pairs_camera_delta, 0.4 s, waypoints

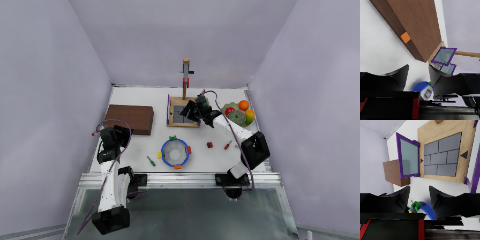R 37 -33 943, -49 -21 85, 77 34 53, 60. L -305 85 887, -6 -38 92, 47 -83 -31, 62. Camera 973, 2 -50 -87

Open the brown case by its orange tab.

R: grip=+1 | L: position x=-41 y=-7 z=+34 rotation rx=-0.4 ry=+12.5 rz=-15.8 grip=+1
